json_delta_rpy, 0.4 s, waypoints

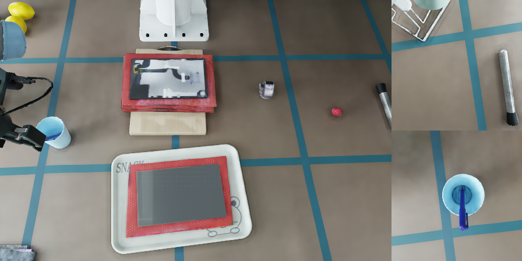R 592 -365 173, 0 0 -100, 16 99 0, 88. L 462 846 227, -5 3 -100, -18 -98 -2, 88. Camera 850 2 799, -41 7 -91, 6 100 5

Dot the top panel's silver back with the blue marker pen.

{"right": {"position": {"x": -37.9, "y": 4.2, "z": -66.8}, "rotation": {"roll": 0.1, "pitch": 0.3, "yaw": -2.0}, "grip": 0.41}}
